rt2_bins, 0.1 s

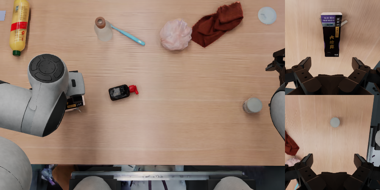R 333 -258 320, 2 0 -100, -100 0 -2, 85. L 332 367 123, -5 31 -95, -98 -20 -1, 85. Camera 202 60 911, 18 1 -98, 0 -100 -1

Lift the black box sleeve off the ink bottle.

0 128 128 128 128 128 128 0 128 128 128 128 128 128 0
